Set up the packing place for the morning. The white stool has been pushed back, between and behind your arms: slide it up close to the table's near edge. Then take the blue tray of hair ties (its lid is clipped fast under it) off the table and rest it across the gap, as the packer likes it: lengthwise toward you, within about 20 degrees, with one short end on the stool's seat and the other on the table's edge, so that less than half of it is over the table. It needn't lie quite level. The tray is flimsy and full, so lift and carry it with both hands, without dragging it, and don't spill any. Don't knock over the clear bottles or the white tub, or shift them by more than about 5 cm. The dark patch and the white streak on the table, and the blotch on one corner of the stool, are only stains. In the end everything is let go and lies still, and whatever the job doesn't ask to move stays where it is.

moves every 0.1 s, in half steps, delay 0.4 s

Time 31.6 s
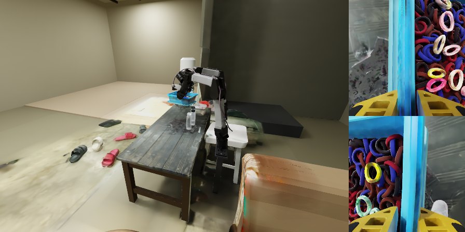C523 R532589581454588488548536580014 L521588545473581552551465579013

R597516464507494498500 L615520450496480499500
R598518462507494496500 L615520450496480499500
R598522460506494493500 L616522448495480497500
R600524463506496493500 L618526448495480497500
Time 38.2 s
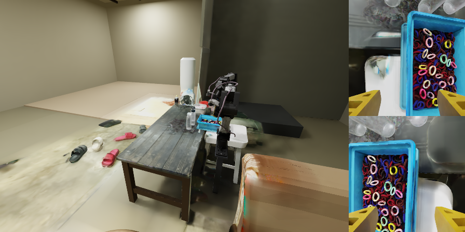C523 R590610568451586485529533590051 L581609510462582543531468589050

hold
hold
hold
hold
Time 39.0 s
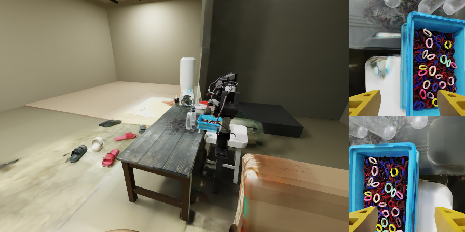C523 R589609568450585485529533590051 L581609510462582543532468589050

hold
hold
hold
hold
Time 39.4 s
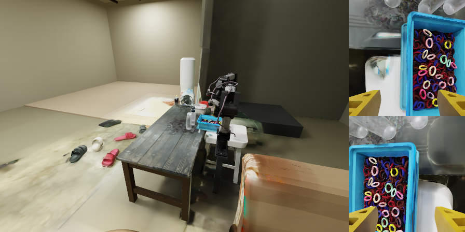C523 R589609568450585485529533590051 L581609510462582543532468589050

done
